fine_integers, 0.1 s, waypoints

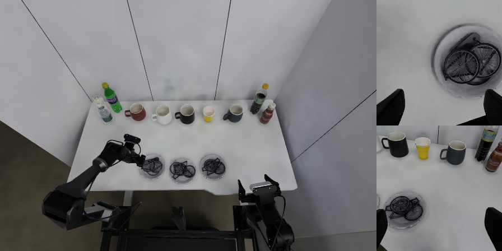R 102 -285 273, 88 12 -47, 17 -98 8, 100. L 244 226 135, 23 -10 -97, -33 -94 2, 80. Camera -122 -43 1077, 51 1 -86, 1 -100 -1
10157,-28534,27315,-26543,-2950,-16049,9980,24447,22592,13538,30148,-5134,3809,7995

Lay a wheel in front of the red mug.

10158,-28535,27315,-26544,-2950,-16049,9980,24944,20487,10927,30043,-5495,3424,7882
